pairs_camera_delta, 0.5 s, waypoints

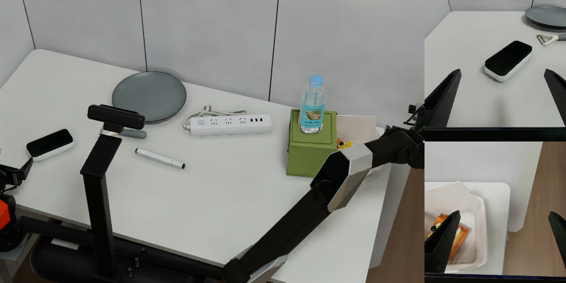R 505 -18 1791, 11 -30 95, 96 27 -3, 94. L -523 43 1806, 29 -62 73, 96 21 -20, 94. Camera 1437, 0 -69 -73

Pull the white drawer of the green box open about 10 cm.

R: position x=-2 y=-1 z=+1 rotation rx=-0.1 ry=-0.5 rz=-0.4
